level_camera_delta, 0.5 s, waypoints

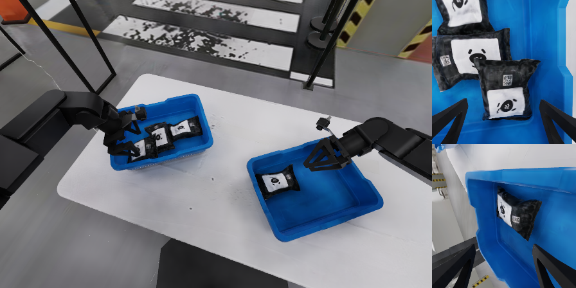R 267 502 216, -75 61 -26, 59 79 16, 67. L -254 526 307, 37 93 -4, 21 -12 -97, 88. Base. Camera 600, 0 87 50, 100 0 0

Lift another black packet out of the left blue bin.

R496458505502499501501 L505526496498499497502
